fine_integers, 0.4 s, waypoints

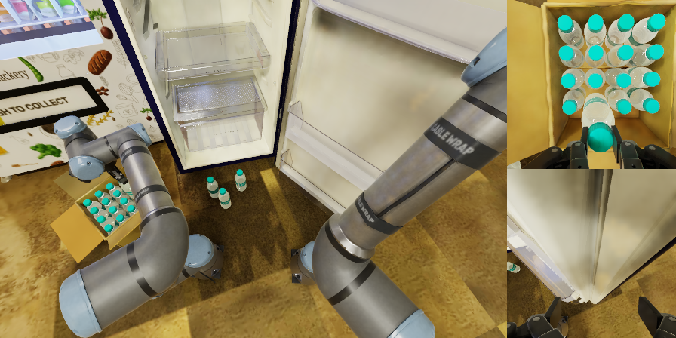R 151 -451 723, 48 1 -88, -1 -100 -2, 88. L 245 555 277, 0 0 -100, 61 79 -1, 30. Camera -179 -5 1087, 52 4 -85, 5 -100 -1
15101,-45082,72305,-30312,234,-7745,8756,24482,55473,27726,-10092,-29723,79,3025

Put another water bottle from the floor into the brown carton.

15102,-45083,72305,-30312,234,-7745,8760,24300,55573,19362,-10095,-29742,72,1971
